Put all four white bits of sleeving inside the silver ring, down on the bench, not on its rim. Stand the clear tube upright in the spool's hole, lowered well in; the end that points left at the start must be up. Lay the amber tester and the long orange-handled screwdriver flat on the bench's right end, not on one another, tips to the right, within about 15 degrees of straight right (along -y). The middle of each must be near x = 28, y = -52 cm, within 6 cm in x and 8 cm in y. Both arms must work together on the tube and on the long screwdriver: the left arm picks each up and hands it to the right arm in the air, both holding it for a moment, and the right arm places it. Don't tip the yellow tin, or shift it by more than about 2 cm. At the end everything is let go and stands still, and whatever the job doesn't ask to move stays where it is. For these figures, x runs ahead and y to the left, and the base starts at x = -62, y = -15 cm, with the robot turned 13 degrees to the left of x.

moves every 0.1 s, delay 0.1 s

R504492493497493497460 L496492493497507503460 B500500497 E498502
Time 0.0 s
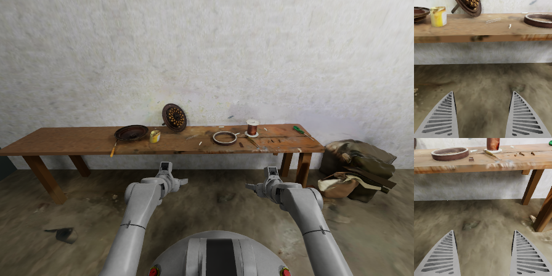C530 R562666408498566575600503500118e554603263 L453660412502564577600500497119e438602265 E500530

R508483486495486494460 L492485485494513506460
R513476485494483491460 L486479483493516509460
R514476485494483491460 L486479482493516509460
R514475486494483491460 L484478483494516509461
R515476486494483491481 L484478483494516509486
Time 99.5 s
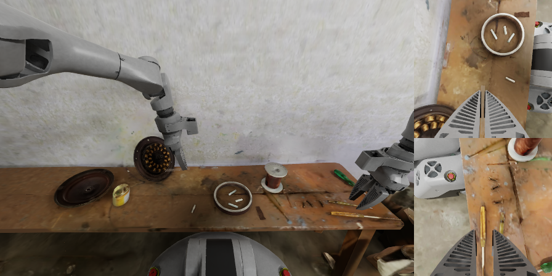C531 R633636351482598502513500599034e633526269 L475619384517599502511500401007e428494315 E500530

L528488508508517497500e495497497
L537483507511523496500e494497496
L544479503512528496500e492496495
L551474498514532496500e491496495
L555471491515535496500e490496494
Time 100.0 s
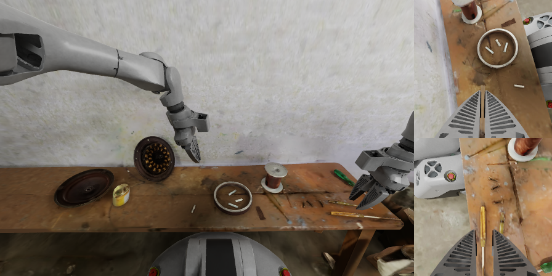C531 R633636351482598502513500599034e633526269 L491612387524596512475518405007e426493313 E500530

L557468481516539497500e489495493
L557466472518542498500e489495492
L552467462518543500500e488495492
L545469454518544501500e488495491
L535473448519544503500e488495491
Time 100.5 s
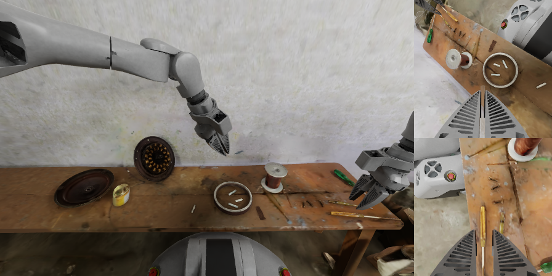C531 R633636351482598502513500599034e633526269 L518595375538590519422543454007e420490309 E500530

L524478446520544506500e487496490
L513483448520542508500e488496491
L501490453519540510500e489497491
L492494460519537511500e489497491
L486497469519533512500e490497491
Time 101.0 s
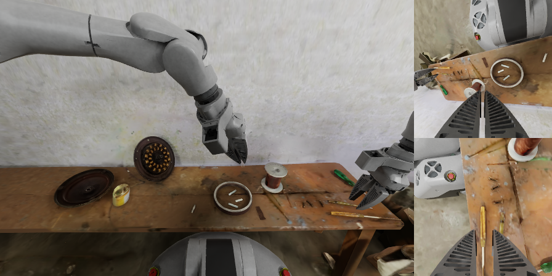C531 R633636351482598502513500599034e633526269 L525586351541588521412533534007e414488305 E500530

L482499478519529513500e491498492
L480499486517525512500e492498493
L479500492515520511500e492499493
L482498497513516510500e494499495
L486498500510511508500e496499497
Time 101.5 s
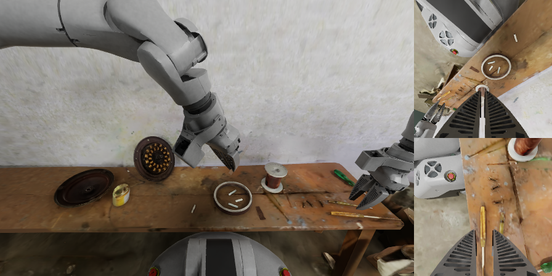C531 R633636351482598502513500599034e633526269 L516585343535588531433500574007e410487301 E500530

L491500501505507504500e498500498
L496500501502503502500e498500499
hold
hold
hold
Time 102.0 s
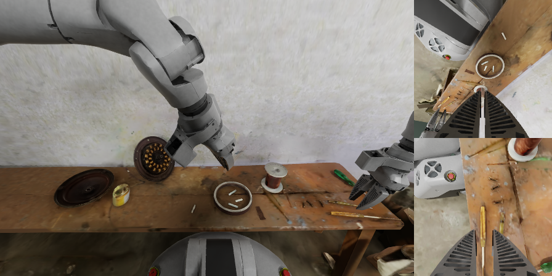C531 R633636351482598502513500599034e633526269 L513585344533588535440491579007e409487300 E500530

hold
R497498505502498500500e500500499
R487491518506493500500e500498501
R472480537512485501500e499495503
R454468552518478503500e499493506
R437457557522473504500e498491507
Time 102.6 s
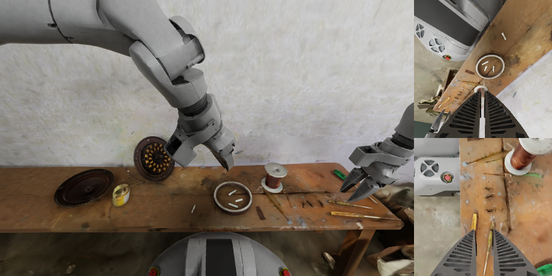C531 R626631360480598510499489599034e633525270 L513585344533588535440491579007e409487300 E500530

R420445555524468505500e498489508
R404435545525464506500e497487509
R394430527524461507500e497486509
R389427505523460509500e496486508
R392429483520460509500e497486507
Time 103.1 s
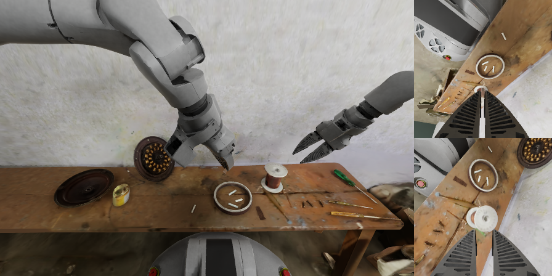C531 R581602381457585531450449570034e631520273 L513585344533588535440491579007e409487300 E500530

R401434463517461508500e497486506
R415444449514464507500e497486505
R432455442511468506500e497488504
R450463445508473505500e497489503
R467474455505479503500e497492503
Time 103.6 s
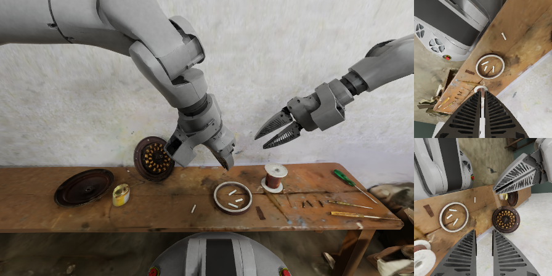C531 R538574360431570516431429516034e630514276 L513585344533588535440491579007e409487300 E500530

R482485472503488501500e498495503
R492495488501495500500e499497501
R498498496
hold
hold
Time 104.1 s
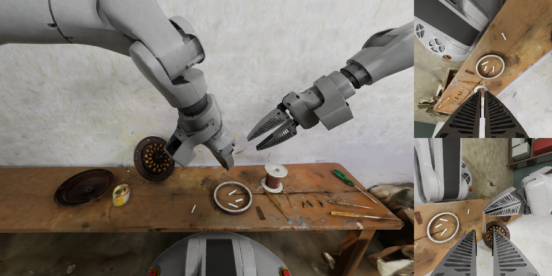C531 R531569351428569508431428503034e629512277 L513585344533588535440491579007e409487300 E500530

hold
R494505500
R489510501
R487512501
R489510501
R491508501
R493507501
